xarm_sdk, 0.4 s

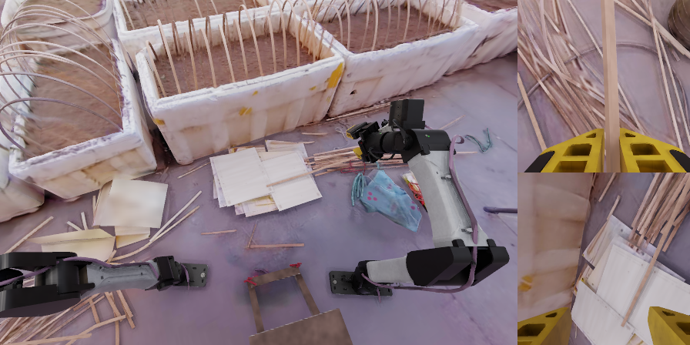R 376 -249 299, 61 28 -74, -54 -53 -65, 50. L -220 773 237, -9 62 -78, 97 23 7, 7. Camera -90 45 832, 53 1 -85, 4 -100 2
right.set_servo_cartesian([375.9, -249.3, 298.8, -138.6, -10.0, -54.2])
right.set_gripper_position(450)
left.set_servo_cartesian([-220.5, 773.0, 237.3, 174.8, -38.7, 106.4])
left.set_gripper_position(66)

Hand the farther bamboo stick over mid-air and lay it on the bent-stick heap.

right.set_servo_cartesian([363.1, -249.2, 305.6, -139.0, -11.5, -51.7])
right.set_gripper_position(454)
left.set_servo_cartesian([-279.0, 806.7, 114.6, 179.9, -30.4, 108.2])
left.set_gripper_position(0)
